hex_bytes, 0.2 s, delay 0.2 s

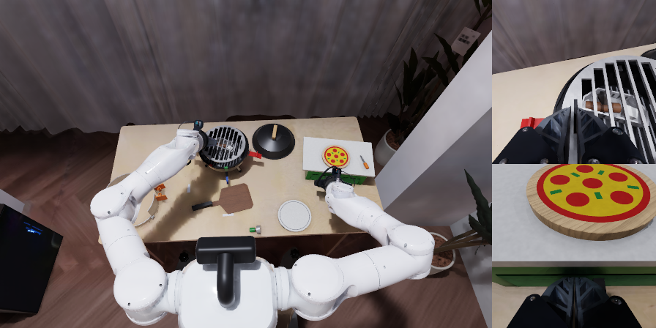R 354 1178 599, 8 71 70, 99 0 -11, 0. L -184 1066 736, 11 77 63, 98 0 -18, 4. Camera 1224, -1 87 50, 100 1 0

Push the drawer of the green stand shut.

7527876BF8067997E3FFF7D57FA828800800800FFF
